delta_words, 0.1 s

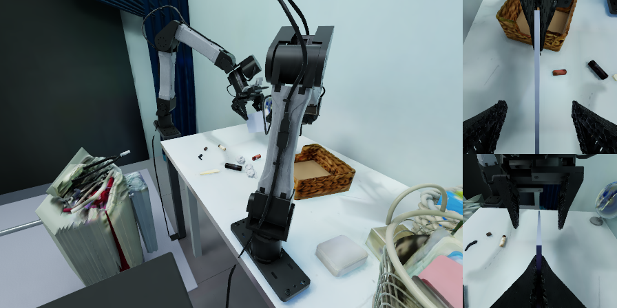R 135 293 791, -52 39 76, 83 3 56, 4. L 88 304 858, 38 72 -58, -83 -1 -56, 78. Camera 437, 0 48 87, 100 0 0

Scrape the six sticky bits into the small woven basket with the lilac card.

R right 1 up 2 away 1 tipaway 0 close 4 L right 2 down 3 near 1 tipaway 0 close 14
